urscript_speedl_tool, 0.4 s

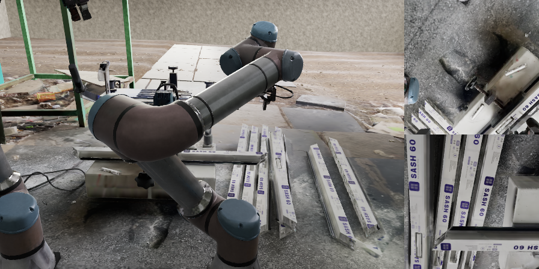R 176 350 1131, -1 89 47, -100 -1 0, 87. L -351 58 1037, 25 96 9, -60 8 79, 87. Camera 772, 1 37 93, 100 -1 0

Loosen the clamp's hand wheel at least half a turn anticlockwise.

speedl(in_tool([-0.020, 0.092, 0.059, -0.19, 0.06, -0.88]), a=5) # right
rq_move(0) # right
speedl(in_tool([0.002, 0.000, -0.002, 0.00, 0.00, 0.00]), a=5) # left
rq_move(0) # left
